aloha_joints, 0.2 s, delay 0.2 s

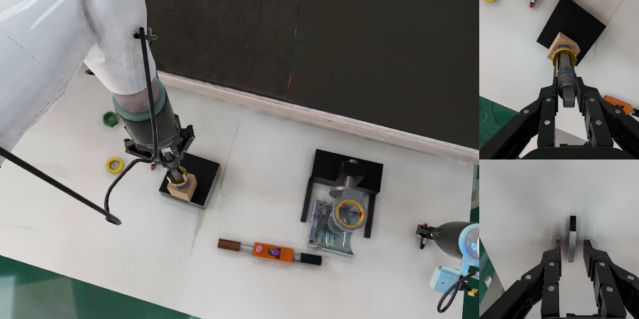R joints 87 -42 -81 63 -106 -61 -69, 469 -398 18, 24 -3 -97, 9 100 -1, 24. L joints -136 83 138 -36 40 87 -129, 457 186 244, -1 0 -100, 43 -90 0, 20. Camera 232 5 931, 34 7 -94, 20 -98 0
[-2.367, 1.447, 2.402, -0.622, 0.698, 1.526, -2.246, 0.21, 1.519, -0.730, -1.414, 1.100, -1.851, -1.066, -1.209, 0.26]

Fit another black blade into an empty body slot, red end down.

[-2.351, 1.443, 2.342, -0.603, 0.757, 1.551, -1.870, 0.00, 1.518, -0.727, -1.411, 1.087, -1.835, -1.062, -1.230, 0.00]
